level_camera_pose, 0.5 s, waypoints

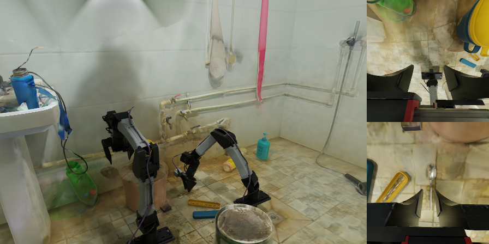R 24 913 1332, -44 84 -32, -54 4 84, 32. L -319 557 1068, -21 89 41, 88 -1 48, 87. Camera 958, 0 32 95, 100 0 0
R506728583456584468446504584032 L420639517479589541588499548087

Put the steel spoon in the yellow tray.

R506737584456585471445501584033
